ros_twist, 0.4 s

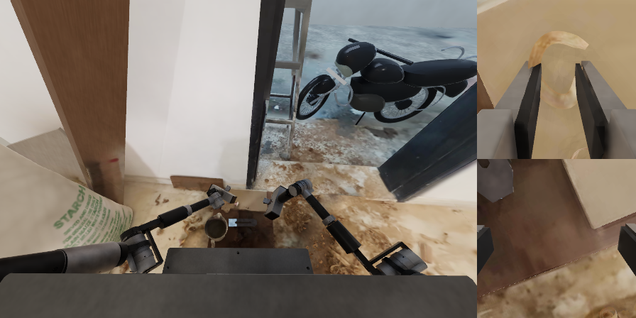R 506 -162 140, 12 23 -97, 91 -42 1, 60. L 639 62 48, 40 -23 -89, -50 -87 0, 15. Base. Camera 145 1 1020, 63 0 -77, 0 -100 0

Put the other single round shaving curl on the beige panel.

right_twist: {linear: {x: 0.000, y: 0.000, z: 0.000}, angular: {x: 0.00, y: 0.00, z: 0.00}}
right_gripper: {position: 0.060}
left_twist: {linear: {x: 0.002, y: 0.005, z: -0.034}, angular: {x: 0.02, y: 0.01, z: -0.01}}
left_gripper: {position: 0.038}
cmd_vel: {linear: {x: 0.000, y: 0.000}, angular: {z: 0.000}}
